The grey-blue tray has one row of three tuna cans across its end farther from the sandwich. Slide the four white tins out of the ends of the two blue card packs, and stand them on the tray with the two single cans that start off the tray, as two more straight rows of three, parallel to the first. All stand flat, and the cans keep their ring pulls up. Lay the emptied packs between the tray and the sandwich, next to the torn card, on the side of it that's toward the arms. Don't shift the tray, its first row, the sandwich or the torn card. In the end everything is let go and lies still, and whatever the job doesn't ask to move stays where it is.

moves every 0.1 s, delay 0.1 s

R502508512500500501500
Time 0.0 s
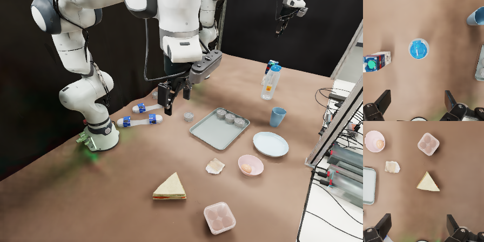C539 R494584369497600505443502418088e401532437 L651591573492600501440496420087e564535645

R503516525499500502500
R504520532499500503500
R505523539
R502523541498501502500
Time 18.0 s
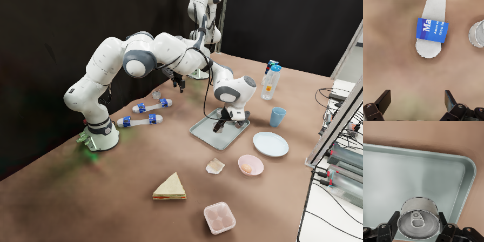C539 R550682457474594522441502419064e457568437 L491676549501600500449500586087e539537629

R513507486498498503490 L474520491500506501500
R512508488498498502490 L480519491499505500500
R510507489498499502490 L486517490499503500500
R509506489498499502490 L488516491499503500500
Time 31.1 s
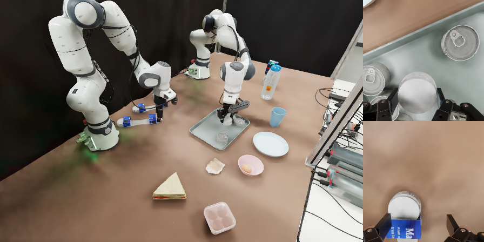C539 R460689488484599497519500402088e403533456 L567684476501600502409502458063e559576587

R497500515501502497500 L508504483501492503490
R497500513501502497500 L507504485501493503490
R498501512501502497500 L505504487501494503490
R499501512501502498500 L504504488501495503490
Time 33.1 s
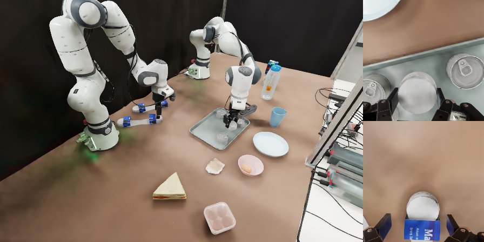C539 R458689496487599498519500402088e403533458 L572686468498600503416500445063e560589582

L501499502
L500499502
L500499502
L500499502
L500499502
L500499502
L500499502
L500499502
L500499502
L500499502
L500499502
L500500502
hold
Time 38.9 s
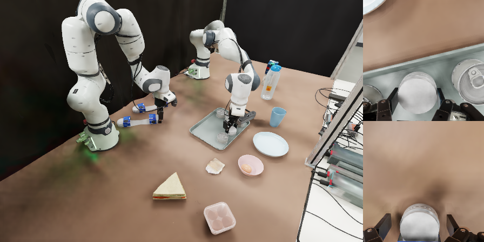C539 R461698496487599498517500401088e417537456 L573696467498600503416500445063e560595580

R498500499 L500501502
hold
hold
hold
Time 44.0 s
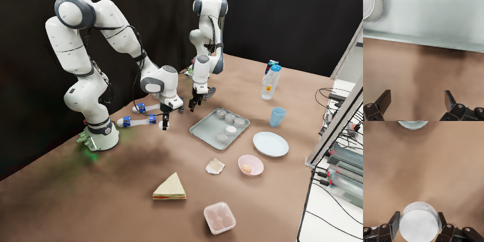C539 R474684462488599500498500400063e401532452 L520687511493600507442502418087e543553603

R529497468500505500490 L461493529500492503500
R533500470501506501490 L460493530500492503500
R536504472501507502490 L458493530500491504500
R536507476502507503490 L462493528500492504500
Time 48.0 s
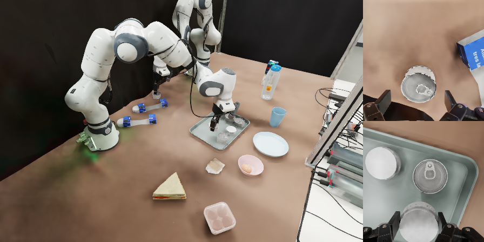C539 R545684460492600504453500412063e448556443 L450689568481598502491501400087e522543624

R503504499 L495496499
L497497498
R499498500 L499499499
R498496500
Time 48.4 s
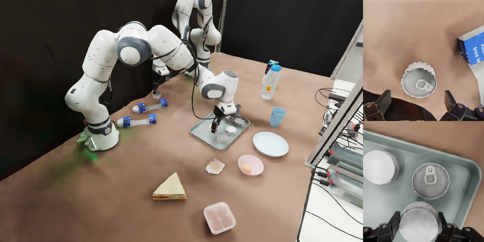C539 R547687460491600504453499412063e450559442 L448688568480598502491500400087e522543624

R498497500
R497497500
R497497500
R497497500
R497497500
R497497500
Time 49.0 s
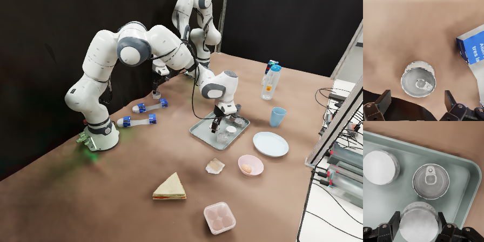C539 R547687460491600504453500412063e451559442 L448688568480598502491500400087e522543624

R497497499
R497498499
R497498499
R497499499
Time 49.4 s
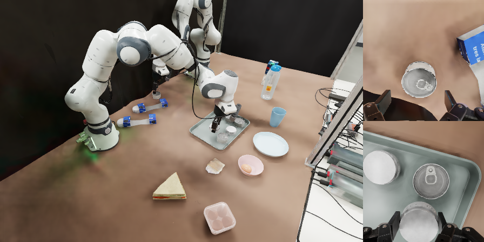C539 R547686460491600504453500412063e450558442 L448688568480598502490500400087e522543624

R497500500
R497501500
hold
hold
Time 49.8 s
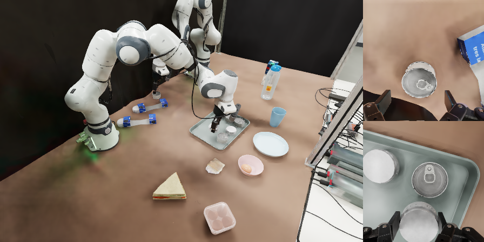C539 R546686460491599504453499412063e450558442 L448688568480598502490501400087e522543624

hold
R502500500
R502500500
R502505501 L504504498
R501510502 L507508497
R501514502 L507512498
R502518501 L506515499
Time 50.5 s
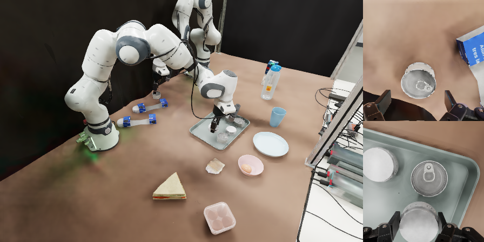C539 R545687460491599504453499412063e450558442 L449688568480598503490501400087e522543624

R503520501 L504517500
R505521501 L502517500
R506520501 L500514499
R507520501 L500513498
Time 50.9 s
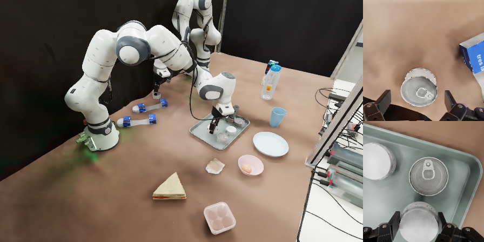C539 R544689460491599504453499412063e450558442 L450691568481598504490502400087e522544622

R508520500 L499513497
R508518500 L499511497
R508519500 L499512497
R508519500 L499512497
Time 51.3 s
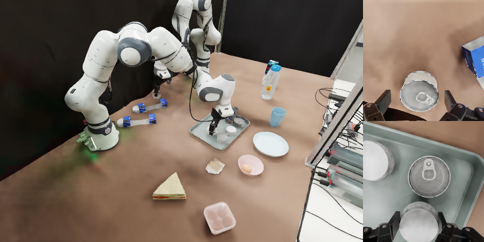C539 R544692460491599504453499412063e451559442 L451694568481598504490502400087e521545621

R508517500 L499510497
R508515500 L498508497
R508513500 L498506497
R508512500 L498505497
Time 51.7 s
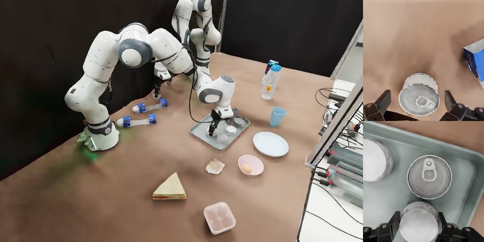C539 R544693460491599504453500412063e452560442 L451695568481598504491502400087e520546620

R508510500 L498505497
R508507500 L498505497
R507504501 L498505498
R505501502 L499504499
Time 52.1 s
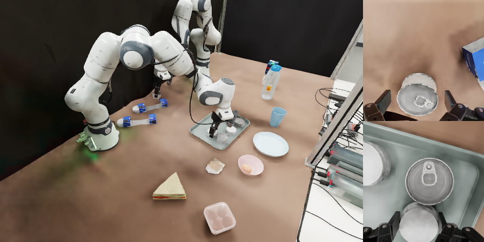C539 R545696460491599505453500412063e453562442 L450696568480598503491501400087e520546619

R502499501 L500502500
R499498501
R498498499
R497498499
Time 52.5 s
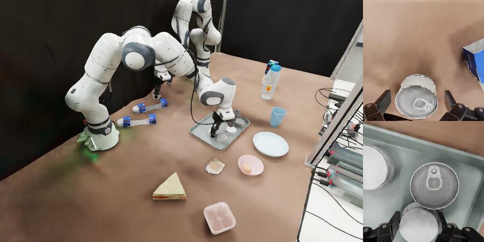C539 R547697461492600504453500412063e454563442 L450697568480598503491501400087e520547618

R497498498
R497498499
R497498499
R497498500
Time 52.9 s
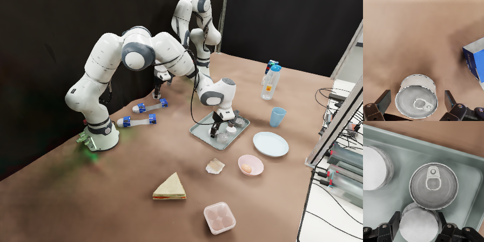C539 R547697460492600504453500412063e454563442 L450697568480598503490501400087e520547618

R497498500
R497498500
R498498500
R498498500
R498498500
R499498500
R499498500
R499498500
R499498500
R499499500
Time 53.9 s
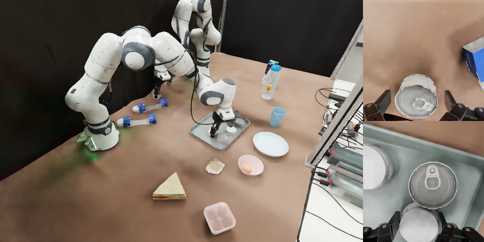C539 R546696460491600504453499412063e454563442 L450697567480598502490500401087e520547618

hold
hold
hold
R498500500500500500517 L501500501500500499460
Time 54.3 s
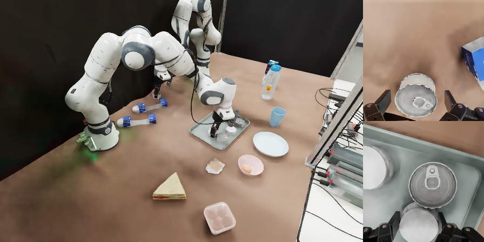C539 R546696460491600504453499412063e454563442 L450696567480598502490500400087e520547619

R498500500500500500517 L501500501500500500460
R498500500500500500517 L500500501500500500460
R499500500500500500511 L500500501500500500460
R498502500 L501501502500500500460
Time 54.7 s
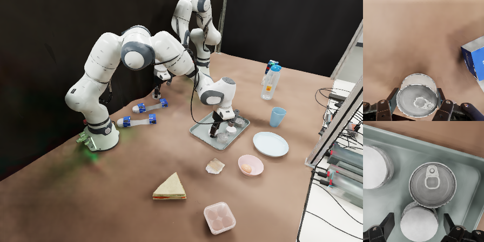C539 R546695460491600504453499412080e454562442 L450696567480598502490500400064e520547619

R498504501 L501501502500500500460
R499504501 L501501501500500500460
R500503501
R501503501
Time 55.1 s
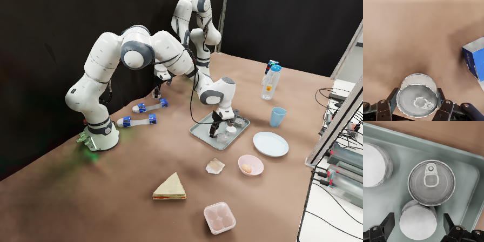C539 R545696460491600504453499412079e453562442 L450696568480598502490500400064e520547619

R502502500
R502502500
R502499500 L500497501
R502497500 L500493501
R502493500 L500487501
R502488500 L500480500
R502481500 L501469500
R502475500 L502460500
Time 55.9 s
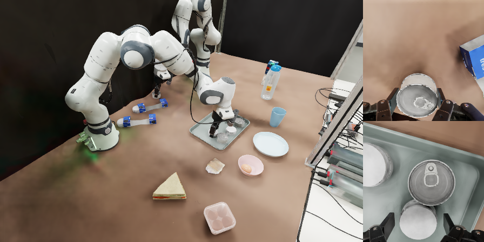C539 R546695460491600504453499412079e453562442 L450694567480598501490499400064e521546620

R493474498501499500508 L513462492501501500490
R485476496501498500508 L525468484
R480481496502498501508 L529478481501502501490
R470487493502496501500 L534487477502504501490
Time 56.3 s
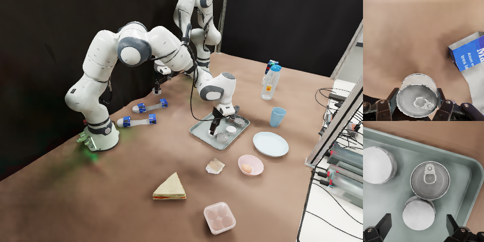C539 R545689460492600503453499412088e450558442 L453685564481598501490499400064e524542626

R464490492502494501500 L535494475502505501490
R464492492502494501500 L530496477502505501490
R463493493503494500500 L529497475502505502490
R463494494503494499500 L529496472502505502490
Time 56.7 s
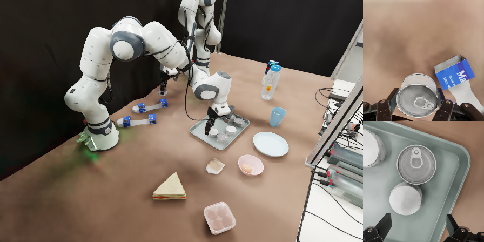C539 R536687457489599502457497410088e445553441 L465683557483598502488499401064e529540626

R467494495503494499500 L525495473501505502490
R465494497503494499500 L526495470501505502490
R463494498503493499500 L527495469501506503490
R467494500503494499500 L524496471502506503490
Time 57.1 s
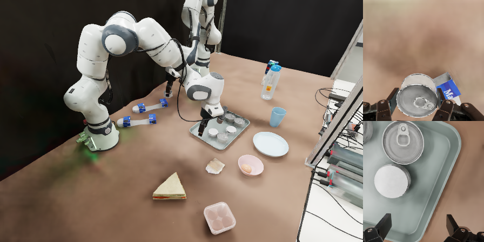C539 R525688455488599502463497407088e439548441 L476683549483599502484499401064e532540624

R465493502503493499500 L526497469502506503490
R464493503503493499500 L527498466502506503490
R468493504503494499500 L523500468502505503490
R466493505503494498500 L524502466502505503490
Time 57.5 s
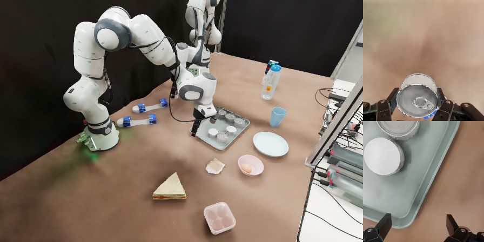C539 R516688455486599502468497405088e434545441 L485681543483599502481499402064e535541623

R466493506503493498500 L525504465502506503490
R469493506503493498500 L522505467502506503490
R468492508502493498500 L525505464502506503490
R467492509502493498500 L527505463502506502490
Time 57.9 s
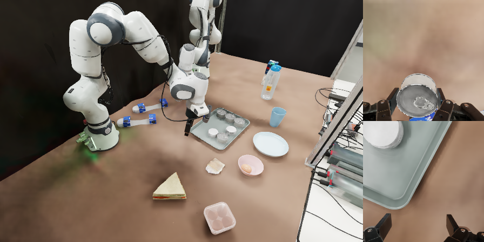C539 R506688456485599502474498403088e429541443 L495681536483598503478499403064e537542620

R470492509502494498500 L525505465502506502490
R469492509502493498500 L528505463502507502490
R468492510502493498500 L530505462501507502490
R472492510503493498500 L528506464501507502490
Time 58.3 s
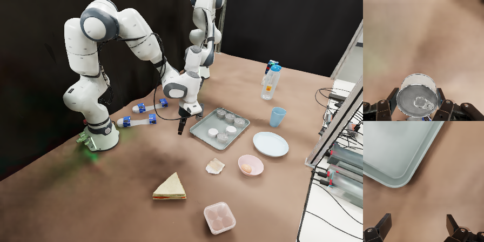C539 R496688459484599501480498402088e423538445 L503681528482598504475500403064e540544616

R471492511502493498500 L530506463501507501490
R470492512502493498500 L531506462502507501490
R474492512502494498500 L528506464502507501490
R473492514502493498500 L530507462501507502490
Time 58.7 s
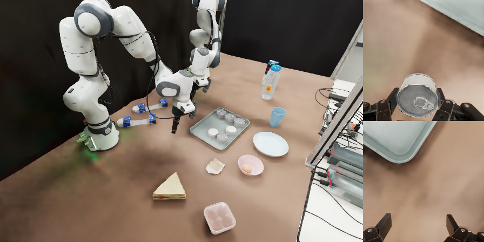C539 R486688462482598501487498401088e418536447 L513681520483598505471500404064e543546612

R472492516502493498500 L532507461501507502490
R475492516502493497500 L530508464501507502490
R474492518502493497500 L532508463501507502490
R474492519501492497500 L533508462501507502490
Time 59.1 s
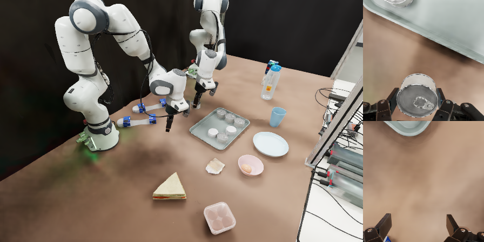C539 R477688466480598500493499400088e412534449 L523681512483598506468500405064e546549608

R477492518501493497500 L530508465501507501490
R477493521501493497500 L532508463501507501490
R477493523502493497500 L533509462501507502490
R481494522502493497500 L530509464501507502490
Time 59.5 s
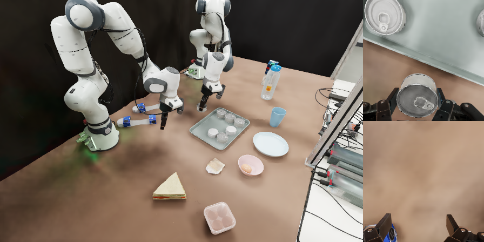C539 R468688471479598499499498400088e407533452 L532681504483598506465500406064e549554603

R481494524502493497500 L533510462501507502490
R482494526502493497500 L535511461501507502490
R485495525502493497500 L532510464501507502490
R485495528502493497500 L534511463501507502490
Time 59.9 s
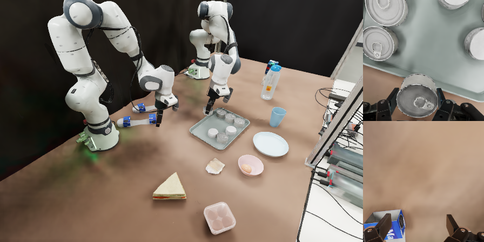C539 R460689478479598498505499400088e403533454 L542681496484598507461500408064e552559598

R486495528502494497500 L534511464501507502490
R487495527502495497500 L532511465501507502490
R493495520502496497500 L523511472501506502490
R495495518501497497500 L520511475501505502490
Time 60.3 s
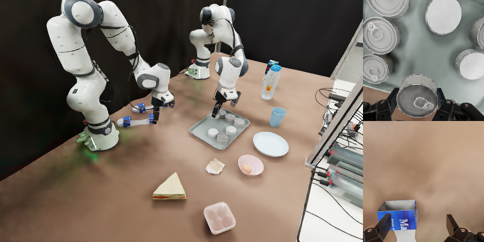C539 R454689485478597497512499401088e401533456 L551682489484598508458501409064e555565593

R497495516501498497500 L517511478501505502490
R497495517501499497500 L517510479501505502490
R497495516502499497500 L517509481500505502490
R497495515502499497500 L516509483500505502490
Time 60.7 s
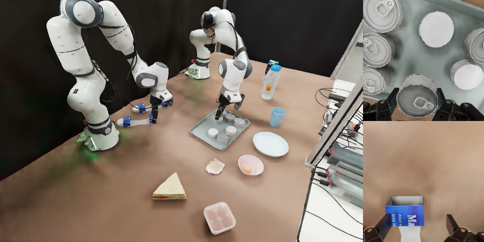C539 R452690488478597496515499401088e401533457 L555683484484598509456501410064e556571590

R498495514502500497500 L515509485500504502490
R499495513502500497500 L514509487501504502490
R500495513502500497500 L513509487501504502490
R500495513502500497500 L513509487500504502490
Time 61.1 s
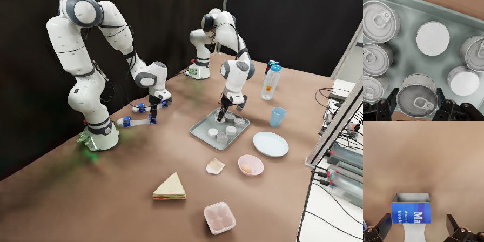C539 R450690490478597495516499401088e400533457 L558683482484598509456501410064e557574588

R501495511501500497500 L512509489500504502490
R502495510501500497500 L510509491500504502490
R503495508502501497500 L508508493501504502490
R504495507502501497500 L507508494501504502490
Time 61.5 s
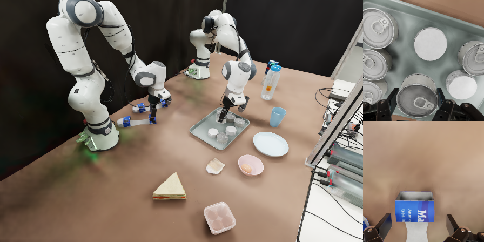C539 R449690492478597495517499401088e400533458 L559683480484598509455501411064e558576587

R504495507502501497500 L506507495500504502490
R504495505 L506508495500503502490
R503495503 L505507495500502502490
R502496501 L503504495
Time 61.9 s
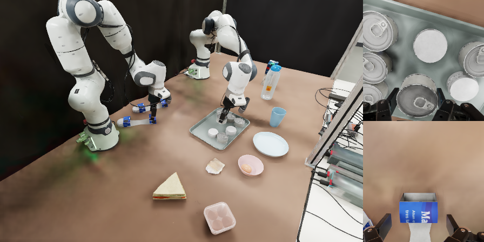C539 R450689493479598497516500401088e399532458 L561685480484598510453501412064e558578586

R501498499 L500500495
L498498497
L497496499
L497497501
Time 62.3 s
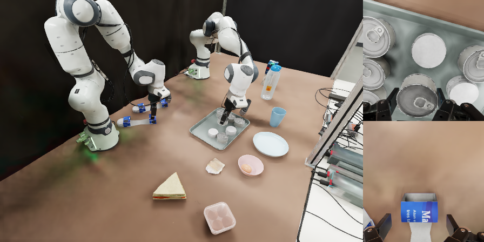C539 R450688493481598497516500401088e397532458 L562686478483598510452501412064e559580585

L498498502
L499499502
L500499503
L500499503
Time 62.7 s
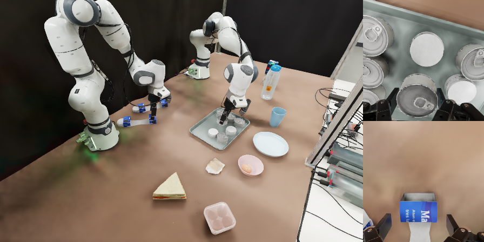C539 R450688493481598497516500401088e397532458 L561685478483598510452500412064e559580585

L500499503
L500499502
L500499502
L500499502
L500499502
L500499502
L500499502
L500499502
L500499502
hold
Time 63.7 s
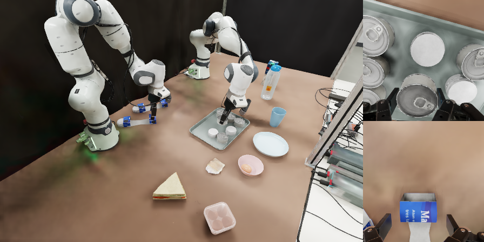C539 R450688493481598497516500401088e397532458 L561685478483598510452500412064e559580585

hold
hold
hold
hold
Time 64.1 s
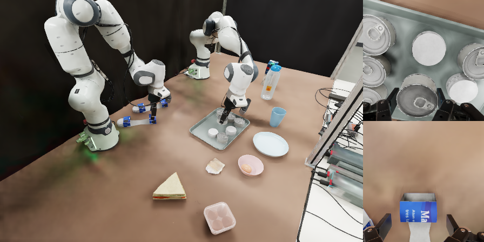C539 R450688493481598497516500401088e398532458 L561685479483598510452501412064e559579585

hold
R500504501 L501505499
R500508502500499500500 L501509499
R500511502 L501513499
R501513502 L501516498
R501514501 L501517496
R502514500 L501518494
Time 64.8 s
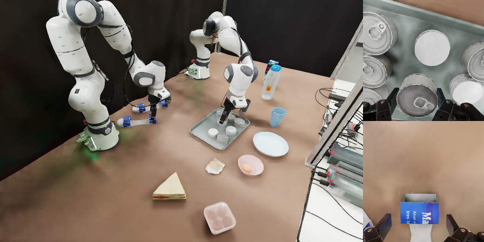C539 R449690494480598498517501401088e400533458 L561687480482598511452502412064e560580585

R503514499 L501519493
R504513498 L501519492
R504510498 L501515492
R505509498 L501515492
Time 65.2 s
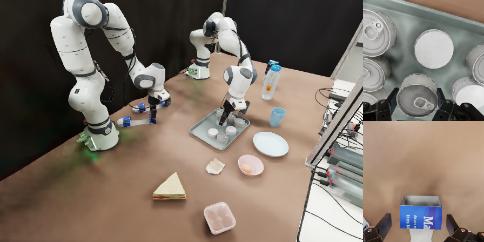C539 R449694494480598498518501402088e405533458 L561691481482598511453502412064e560581585

R505508498 L502514492
R506508498 L502515492
R506509498 L501515492
R506508498 L501513492
